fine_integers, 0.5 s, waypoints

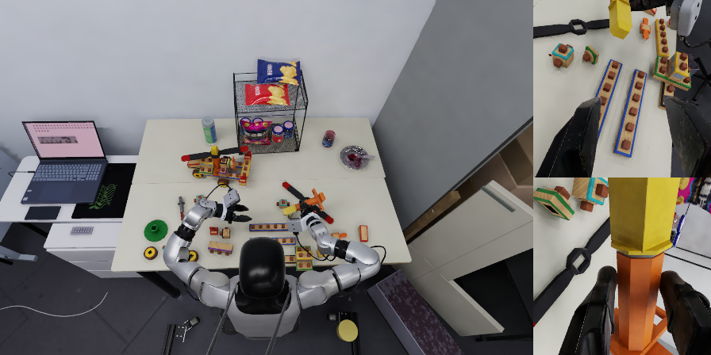R 342 -155 146, 82 21 -53, 48 26 84, 28. L 293 60 188, 9 -88 -47, -92 -26 30, 45. Camera -157 8 1169, 53 -2 -85, -1 -100 2
34208,-15525,14643,12825,19082,9491,2788,29267,5957,18759,18350,-11534,8032,4507

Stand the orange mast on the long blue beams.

33215,-10315,17173,18586,17300,14336,0,29272,5966,18758,18350,-11534,8032,4546
